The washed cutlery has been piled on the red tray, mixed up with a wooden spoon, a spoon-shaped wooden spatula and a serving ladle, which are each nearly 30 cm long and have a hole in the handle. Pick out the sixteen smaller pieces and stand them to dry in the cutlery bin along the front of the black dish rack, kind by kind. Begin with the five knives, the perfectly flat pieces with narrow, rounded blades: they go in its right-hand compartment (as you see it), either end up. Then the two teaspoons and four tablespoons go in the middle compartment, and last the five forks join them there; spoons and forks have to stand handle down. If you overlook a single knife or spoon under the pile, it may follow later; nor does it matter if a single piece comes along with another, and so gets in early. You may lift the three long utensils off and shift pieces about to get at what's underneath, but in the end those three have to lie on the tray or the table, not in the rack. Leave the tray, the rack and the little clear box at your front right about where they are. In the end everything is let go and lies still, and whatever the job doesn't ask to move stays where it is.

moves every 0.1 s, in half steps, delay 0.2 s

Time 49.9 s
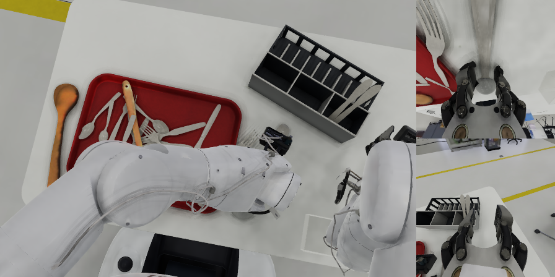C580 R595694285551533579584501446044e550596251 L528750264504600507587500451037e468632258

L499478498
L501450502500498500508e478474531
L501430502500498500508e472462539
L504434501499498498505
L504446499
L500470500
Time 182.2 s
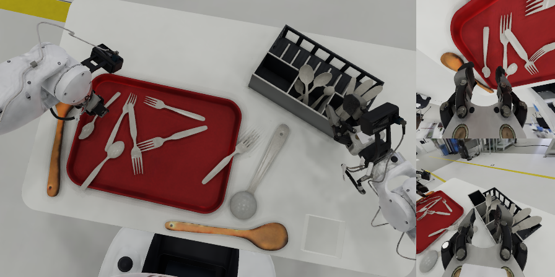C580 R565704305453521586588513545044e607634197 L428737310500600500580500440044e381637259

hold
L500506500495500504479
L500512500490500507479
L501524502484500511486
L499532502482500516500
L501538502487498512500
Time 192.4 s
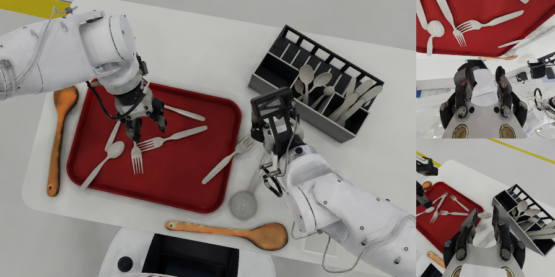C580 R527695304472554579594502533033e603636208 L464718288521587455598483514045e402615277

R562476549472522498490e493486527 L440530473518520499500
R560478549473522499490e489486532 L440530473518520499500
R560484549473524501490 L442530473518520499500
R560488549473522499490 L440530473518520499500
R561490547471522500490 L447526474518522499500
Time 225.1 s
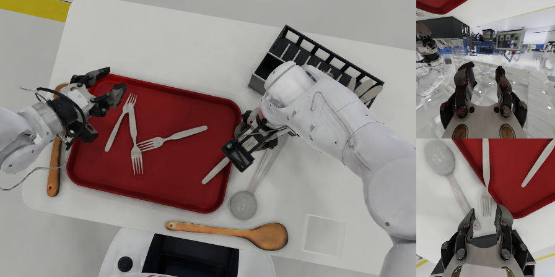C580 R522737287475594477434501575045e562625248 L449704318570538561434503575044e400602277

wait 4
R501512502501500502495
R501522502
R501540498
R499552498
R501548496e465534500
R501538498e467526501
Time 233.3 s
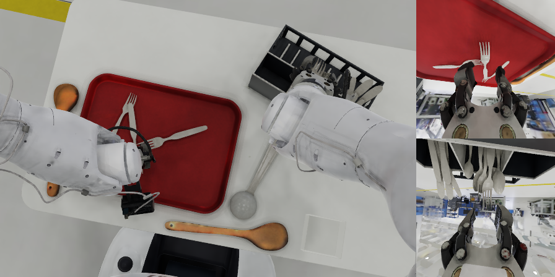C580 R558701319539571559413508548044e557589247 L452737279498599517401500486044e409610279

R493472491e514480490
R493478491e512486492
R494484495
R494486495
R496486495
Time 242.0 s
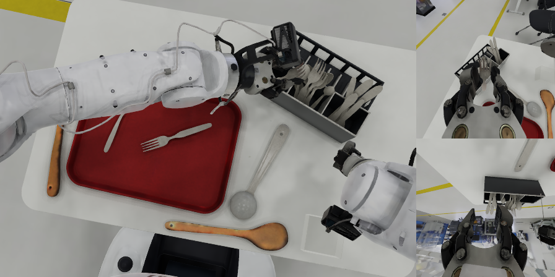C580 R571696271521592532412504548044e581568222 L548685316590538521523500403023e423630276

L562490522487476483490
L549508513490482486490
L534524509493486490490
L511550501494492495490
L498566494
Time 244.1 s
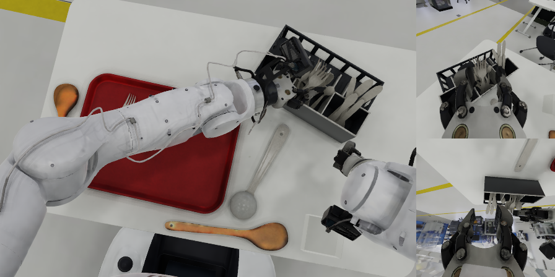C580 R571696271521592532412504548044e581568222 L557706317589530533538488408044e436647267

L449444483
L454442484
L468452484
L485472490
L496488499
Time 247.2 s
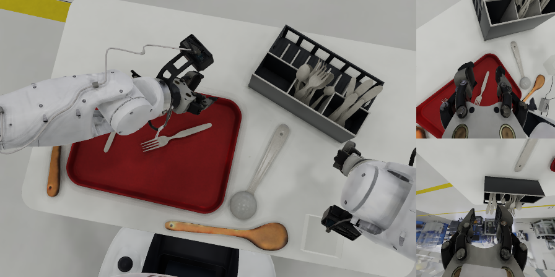C580 R571696271521592532412504548045e581568222 L494717313557577528564479426044e392634268

L431530499488492516500
L431530499486492517500
L430528501487492518500
L430528503488492518500
L430528503488492516500
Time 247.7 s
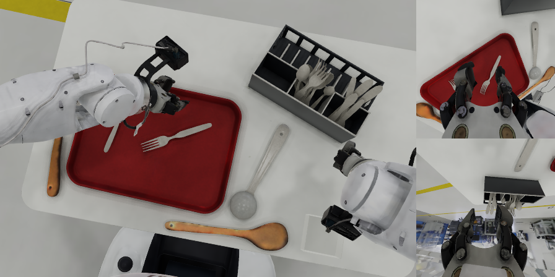C580 R571696271521592532412504548045e581568222 L475725312542588520572481434044e388631267

L428530502486492517500
L430528501486492517500
L436526502487492518500e496506495
L442524500488492518500e501508498
L456520500488492516500
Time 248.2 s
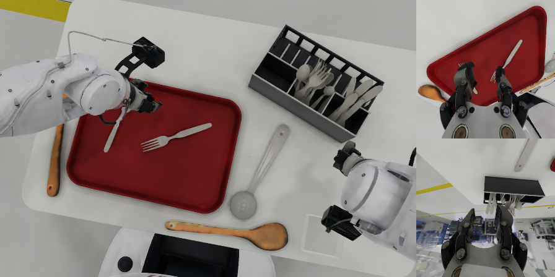C580 R571696271521592532412504548045e581568222 L460731312528595512578484440044e387630267

L468516497486492517500
L473512501486492517500
L476510503488492516500
L476510503488492516500
L482508501488494516500
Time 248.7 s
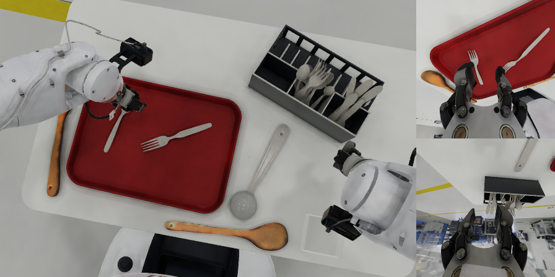C580 R571696271521592532412504548045e581568222 L451735312513599502585489448044e390631268

L490506501493496510500
L492504502493496510500
L485506500489494513500
L492504502493496510500
L490504501493494510500
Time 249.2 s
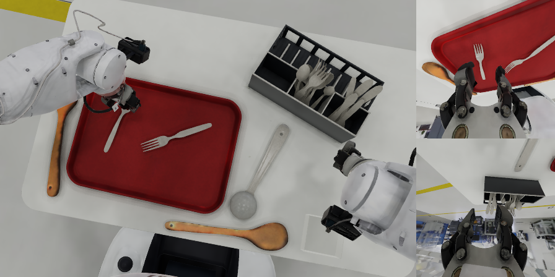C580 R571696271521592532412504548045e581568222 L447736311502600492588494453044e396631271

L487506499489494513500
L490506503493496510500
L494504502495498506500
L494502500495496506500
L496502499
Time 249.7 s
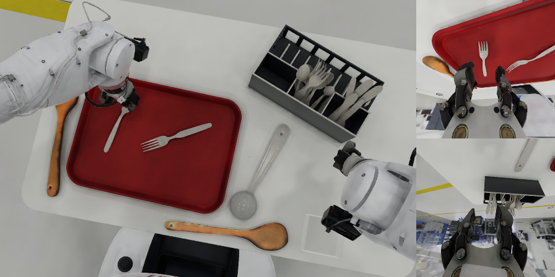C580 R571696271521592532412504548045e581568222 L445737311495599485590499456044e402632273

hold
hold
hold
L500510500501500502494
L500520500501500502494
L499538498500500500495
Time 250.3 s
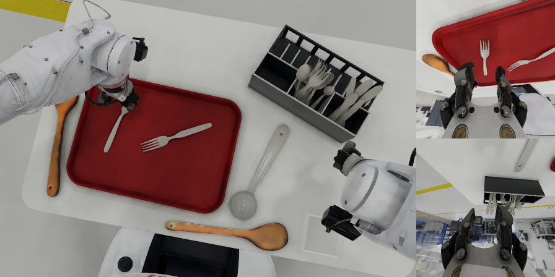C580 R571696271521592532412504548045e581568222 L444738312493599484591500458043e404634273

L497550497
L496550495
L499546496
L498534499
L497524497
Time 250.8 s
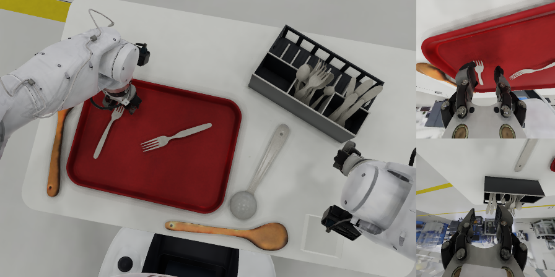C580 R571696271521592532412504548045e581568222 L445748312493599484591500458038e409638272

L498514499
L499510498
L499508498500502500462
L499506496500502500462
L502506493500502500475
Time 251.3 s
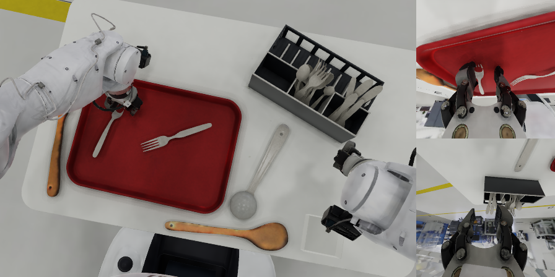C580 R571696271521592532412504548045e581568222 L444750312493599485591500458026e412640271

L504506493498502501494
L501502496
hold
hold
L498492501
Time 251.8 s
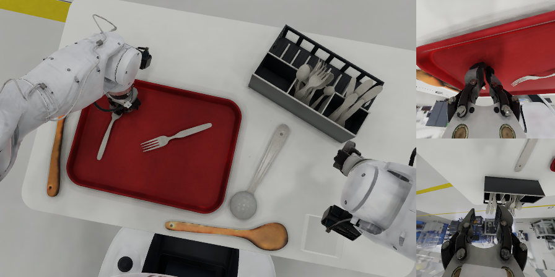C580 R571696271521592532412504548045e581568222 L445751311493598484590500457000e411640271

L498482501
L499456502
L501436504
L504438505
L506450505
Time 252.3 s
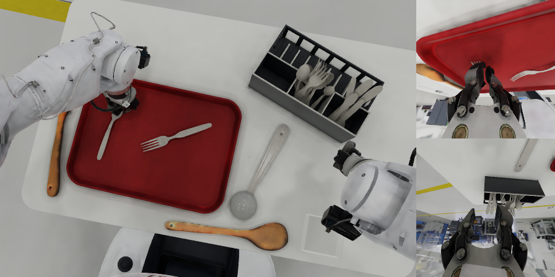C580 R571696271521592532412504548045e581568222 L444744311492598484590501457000e408637272

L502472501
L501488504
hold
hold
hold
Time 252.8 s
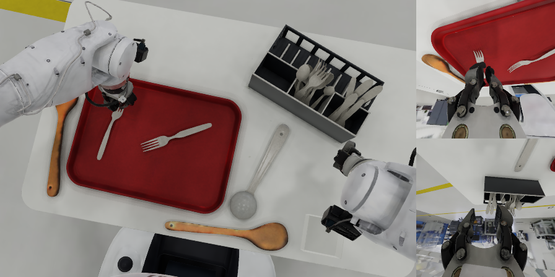C580 R571696271521592532412504548045e581568222 L444738311492598484590500457000e404633273

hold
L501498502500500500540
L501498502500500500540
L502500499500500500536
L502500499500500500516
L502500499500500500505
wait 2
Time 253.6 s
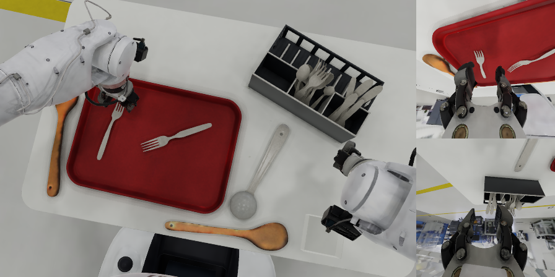C580 R571696271521592532412504548045e581568222 L444738311492598484590500457044e404633273

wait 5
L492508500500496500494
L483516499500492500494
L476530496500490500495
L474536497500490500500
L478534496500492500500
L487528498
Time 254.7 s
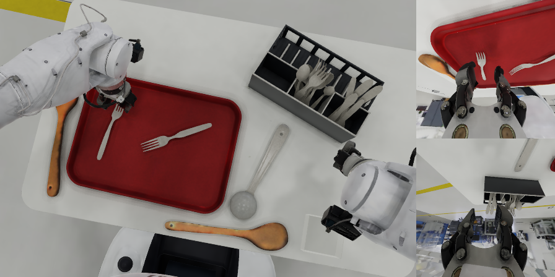C580 R571696271521592532412504548045e581568222 L441742311494599484593500462039e404635272

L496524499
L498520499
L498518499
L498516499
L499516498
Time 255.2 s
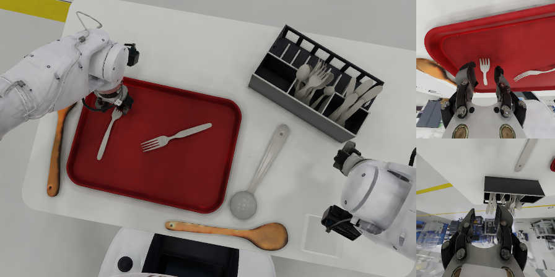C580 R571696271521592532412504548045e581568222 L439748311494599484593500464039e405638271

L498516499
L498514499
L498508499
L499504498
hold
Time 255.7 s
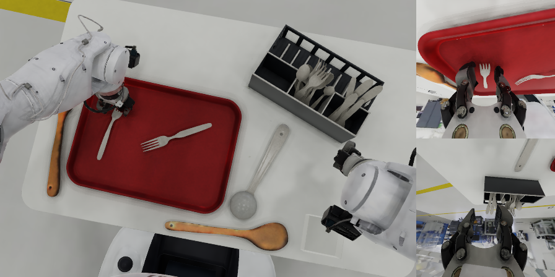C580 R571696271521592532412504548045e581568222 L440750311494599484593500464039e407640271

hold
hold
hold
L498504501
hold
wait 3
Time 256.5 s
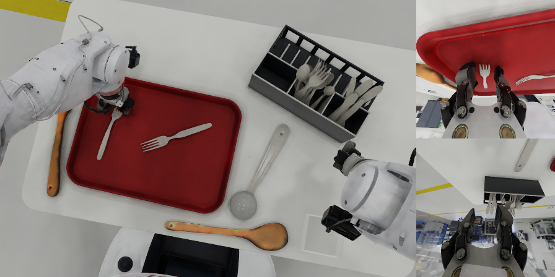C580 R571696271521592532412504548045e581568222 L440751311494598484593500464038e408640271

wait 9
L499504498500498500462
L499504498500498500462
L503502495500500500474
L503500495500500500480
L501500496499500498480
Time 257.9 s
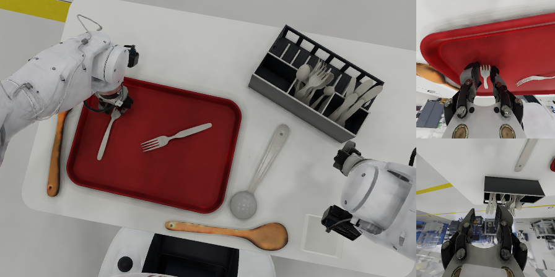C580 R571696271521592532412504548045e581568222 L439751312494599484594500465021e407640271

L499502496500500500480
L498492499
L498482499
L497456503
L497434505
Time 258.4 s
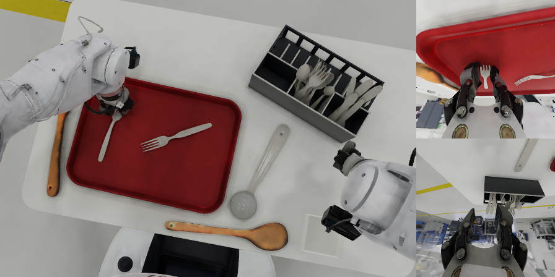C580 R571696271521592532412504548045e581568222 L440750310494599484594500465021e405639271

L498438507
L500450506
L499472504
L500486506
L497496505
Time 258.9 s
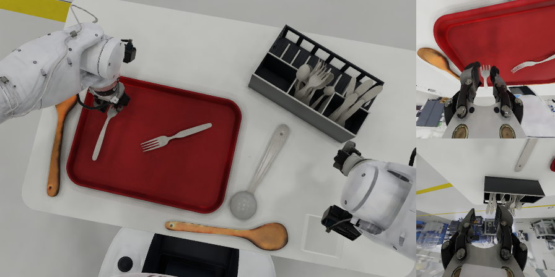C580 R571696271521592532412504548045e581568222 L440738310494599484594500465021e400633272

L497496505
L497496505
L497496505
L497496503
L499498502
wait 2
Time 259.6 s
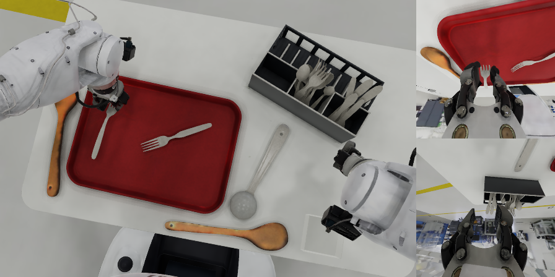C580 R571696271521592532412504548045e581568222 L439737311494599484594500465021e399632272

hold
L513496501501502498490
L523490502505502494490
L547482503512504490490
L559474504516506489490
L567470502517508487490
L568470503517508487490
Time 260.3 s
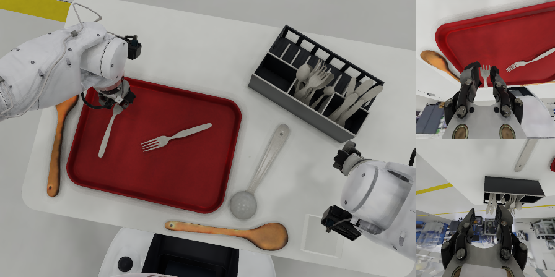C580 R571696271521592532412504548045e581568222 L447734312499600491593498463020e398631272

L566472504517506487490
L570472503517506487490
L567472502517506487490
L569470501517508487490
L571470500517508487490
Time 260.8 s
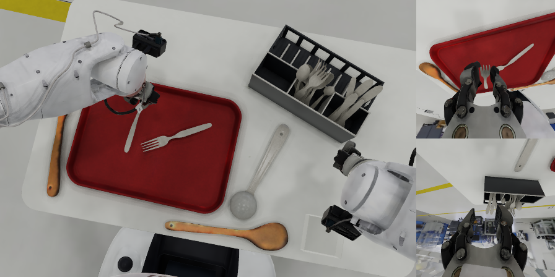C580 R571696271521592532412504548045e581568222 L464727313510599507590494457020e397630272

L571472500517508487490
L571472500517506487490
L570472499516506489490
L570472497516508489490
L570472499517508487490e516518498
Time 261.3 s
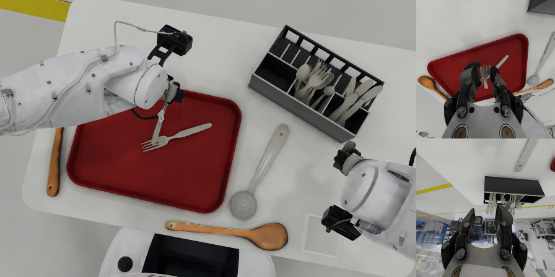C580 R571696271521592532412504548045e581568222 L481720315521595522587492451020e400631272

L569472501517506487490e516520498
L570476497515506485490
L570474499517508487490
L568474499517508487490
L570472497515508487490
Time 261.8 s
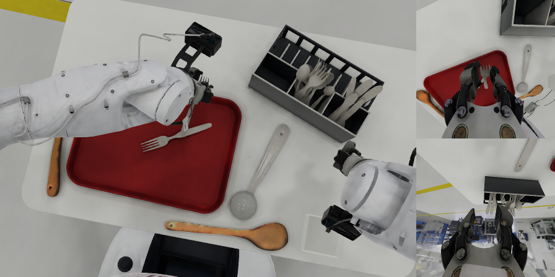C580 R571696271521592532412504548045e581568222 L500711317534587537582491444020e405634273

L568474497515506487490
L570472499517506487490
L568474499518506489490
L567474502516506489490
L567476502515506487490
